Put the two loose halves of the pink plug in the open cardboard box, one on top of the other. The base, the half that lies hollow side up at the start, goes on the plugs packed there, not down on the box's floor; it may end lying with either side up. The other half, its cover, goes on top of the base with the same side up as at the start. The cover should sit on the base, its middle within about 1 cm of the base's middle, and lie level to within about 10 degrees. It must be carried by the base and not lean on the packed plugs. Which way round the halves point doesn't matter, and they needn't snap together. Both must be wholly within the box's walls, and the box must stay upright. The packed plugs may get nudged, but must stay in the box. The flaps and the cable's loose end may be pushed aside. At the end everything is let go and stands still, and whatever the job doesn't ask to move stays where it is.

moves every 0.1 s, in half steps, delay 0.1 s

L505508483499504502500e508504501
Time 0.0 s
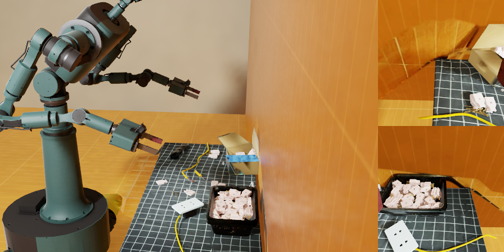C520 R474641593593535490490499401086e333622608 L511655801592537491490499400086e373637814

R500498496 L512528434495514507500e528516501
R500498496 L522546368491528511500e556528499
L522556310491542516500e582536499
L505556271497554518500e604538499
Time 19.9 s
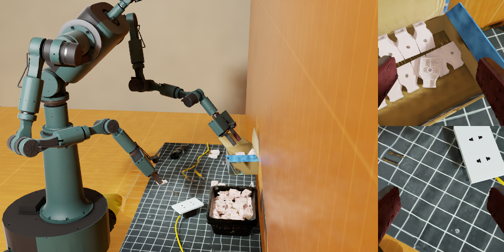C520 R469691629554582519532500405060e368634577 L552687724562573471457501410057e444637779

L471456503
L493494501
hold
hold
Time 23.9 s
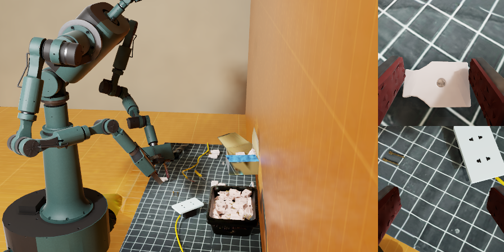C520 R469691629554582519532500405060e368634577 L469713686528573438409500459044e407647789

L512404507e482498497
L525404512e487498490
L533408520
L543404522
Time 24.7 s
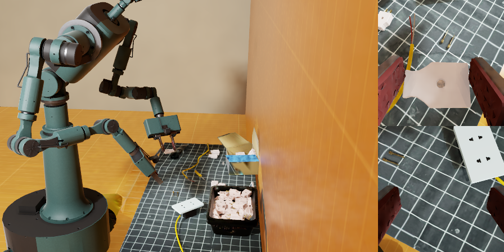C520 R469691629554582519532500405060e368634577 L477686689528573438409500459044e409647789

hold
hold
L517506507500496500490e503500497
L560520518503488497490e522498494
L613534535508476497490e548496487
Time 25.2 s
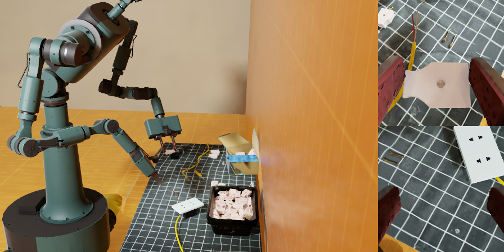C520 R469691629554582519532500405060e368634577 L485690693533574442412502453044e413646787

L661540555509466495490e570492483
L687538572507460494490e582486480
L697530585504454495490e589480478
L691518587500454496490e590474474
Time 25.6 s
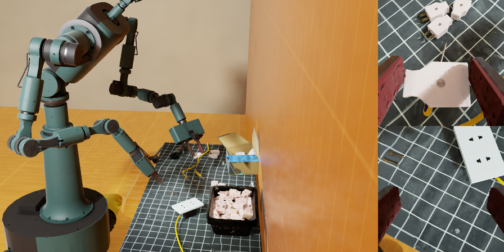C520 R469691629554582519532500405060e368634577 L525699709551575458431507428043e429643783

L675508585497456497490e588468475
L646498575494460500490e579466476
L615492558491470501490e567466480
L581492540491478501490e547472485
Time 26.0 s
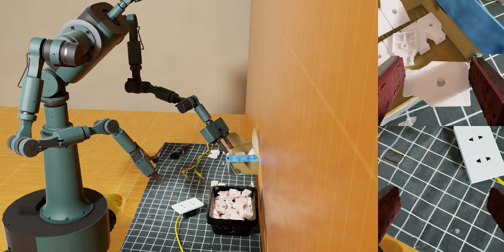C520 R469691629554582519532500405060e368634577 L553699724561574470453503412043e443638779

L546492519494486500490e528482490
L517496507e509494495
hold
hold
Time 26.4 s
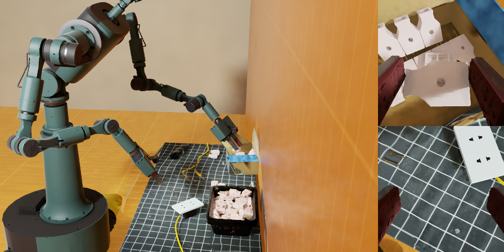C520 R469691629554582519532500405060e368634577 L558699726562573471457500410043e448635778

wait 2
L508508497
L514518493
L516520492
L518518492
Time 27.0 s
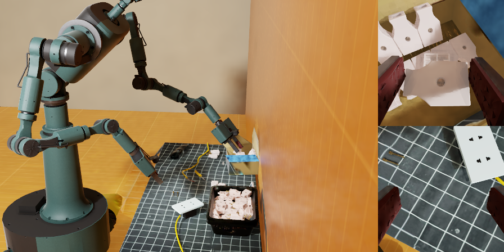C520 R469691629554582519532500405060e368634577 L560703725562573471457500410043e451632777

L516518492
L516518492
L510510496
L505514498
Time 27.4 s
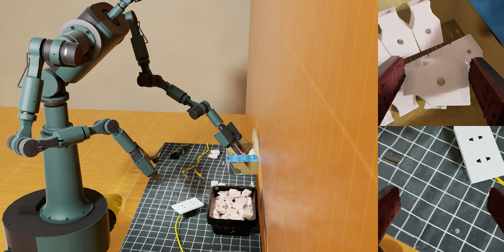C520 R469691629554582519532500405060e368634577 L563706723562573471457501410043e456629775

L503522497
L503514499
L503506499
L500508500
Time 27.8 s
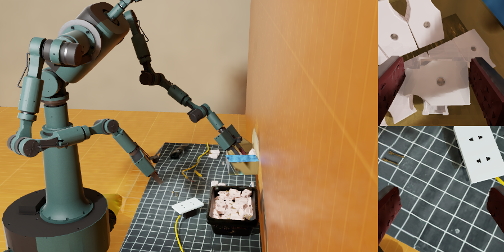C520 R469691629554582519532500405060e368634577 L563709723562573471457501410043e458627775

L500506500500500500514
L500502500500500500514
L499480502500500500506
L495464502
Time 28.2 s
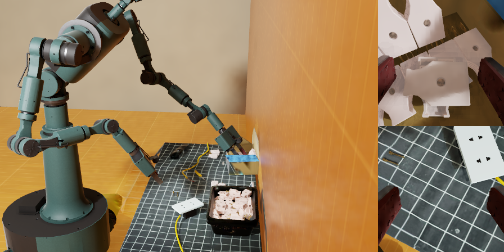C520 R469691629554582519532500405059e368634577 L563707723562573471457501410057e455629776

L472440510
L455416520e427556531
L448408522e434546529
L443420524
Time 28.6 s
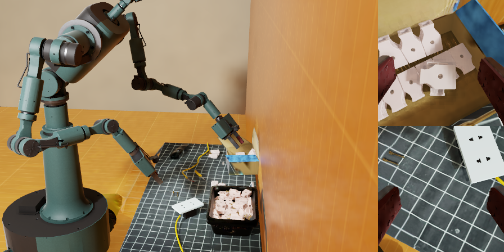C520 R469691629554582519532500405059e368634577 L555688727562573471457501410057e445636779

L468454515
L490496503
hold
hold
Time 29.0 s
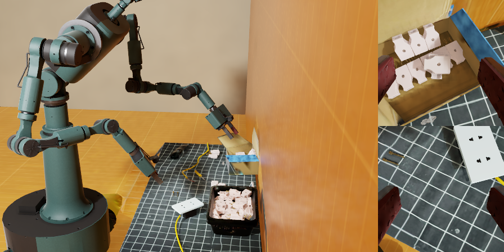C520 R469691629554582519532500405059e368634577 L552684728562573471457500410057e441639780

hold
hold
hold
hold
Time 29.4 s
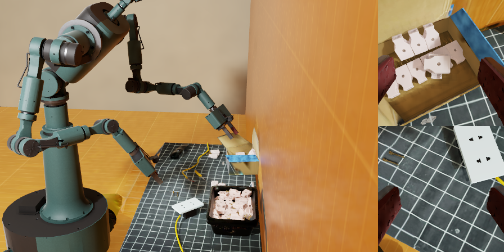C520 R469691629554582519532500405059e368634577 L552684728562573471457500410057e441639780

hold
hold
hold
hold
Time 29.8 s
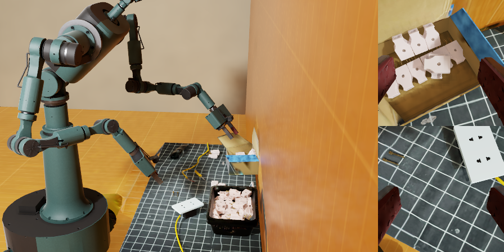C520 R469691629554582519532500405059e368634577 L552684728562573471457500410057e441639780

hold
hold
hold
hold
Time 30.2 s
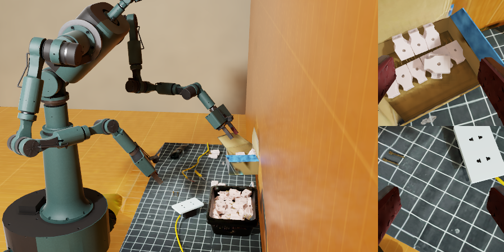C520 R469691629554582519532500405059e368634577 L552684728562573471457500410057e441639780

done
